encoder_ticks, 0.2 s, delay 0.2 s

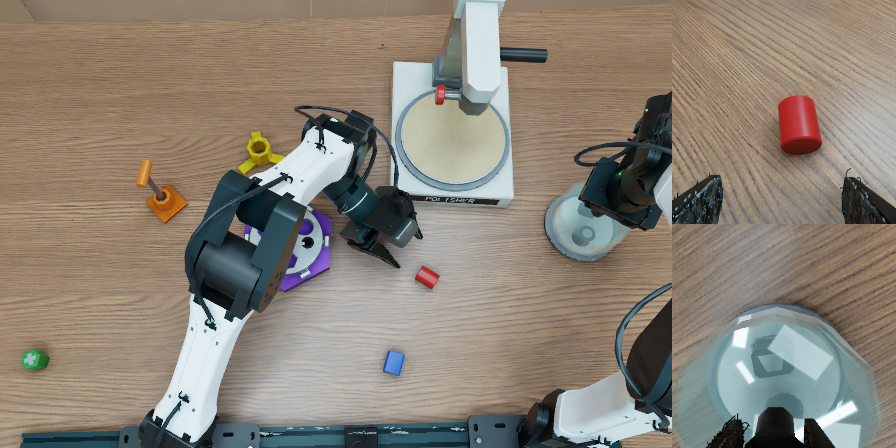R joints -18 99 71 -50 3 11, 332 -374 95, 18 -12 -98, -51 -86 1, 24. L joints -29 139 101 -66 57 109, 288 -74 40, -52 -67 -53, -77 64 -5, 54. Camera 26 45 903, 33 -1 -94, -3 -100 1
1845,3172,2853,1478,2080,2173,24,1715,3629,3199,1298,2694,3292,54

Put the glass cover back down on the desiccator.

1843,3175,2821,1515,2079,2172,0,1715,3647,3190,1288,2709,3300,54
